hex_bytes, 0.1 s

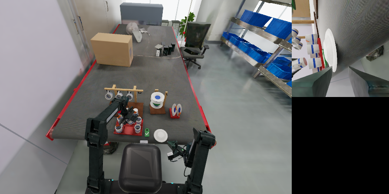R 216 925 375, -66 37 65, 25 93 -27, 30. L -104 800 510, 27 96 10, 50 -22 83, 56. Camera 930, 2 72 69, 100 -3 0

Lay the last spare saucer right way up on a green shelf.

7ED7FC8157DB84181EA837FA84E80D7707B37698B8
